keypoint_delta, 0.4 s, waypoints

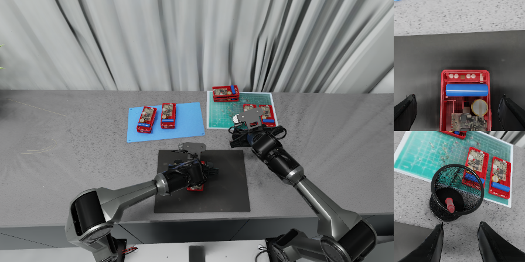R 205 654 435, 8 71 70, 93 -30 20, 31. L 4 767 356, 3 83 55, 100 0 -6, 80. Camera 821, 2 83 56, 100 -2 0

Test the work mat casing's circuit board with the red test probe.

R500500500504499501496501499 L425468648507497501498497507
